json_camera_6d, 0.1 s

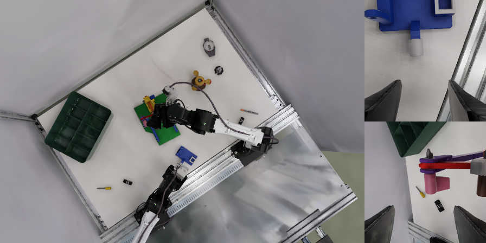R -117 0 1110, -81 -12 57, 58 -21 78, 63. L -23 256 1322, 44 -46 77, 80 59 -10, 47. Camera 1425, 0 -8 -100
{"right": {"position": [-0.117, 0.000, 1.110], "rotation": [-0.028, -0.969, -0.244, 0.584, -0.214, 0.783], "gripper": 0.063}, "left": {"position": [-0.023, 0.256, 1.322], "rotation": [0.405, -0.662, -0.631, 0.803, 0.588, -0.102], "gripper": 0.047}}

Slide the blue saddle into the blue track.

{"right": {"position": [-0.117, 0.000, 1.110], "rotation": [-0.030, -0.969, -0.243, 0.584, -0.214, 0.783], "gripper": 0.063}, "left": {"position": [-0.024, 0.242, 1.334], "rotation": [0.388, -0.644, -0.659, 0.829, 0.556, -0.055], "gripper": 0.047}}
